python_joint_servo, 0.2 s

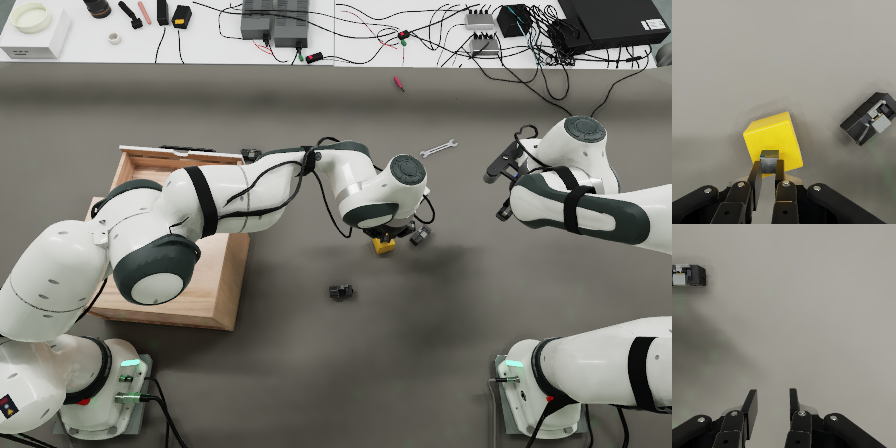R joints 13 -16 -4 -159 -2 142 -33, 371 -460 152, 0 0 -100, 72 -70 0, 31. L joints -51 54 -20 -69 18 120 -74, 325 -160 82, -1 0 -100, 2 -100 0, 16. Camera -54 -17 1074, 39 -1 -92, 0 -100 1
right.servo_j([0.227, -0.288, -0.067, -2.773, -0.041, 2.487, -0.584])
right.gripper.move(0.031)
left.servo_j([-0.887, 0.949, -0.353, -1.202, 0.320, 2.096, -1.286])
left.gripper.move(0.016)

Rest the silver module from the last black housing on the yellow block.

left.servo_j([-0.896, 0.965, -0.345, -1.177, 0.326, 2.091, -1.292])
left.gripper.move(0.000)
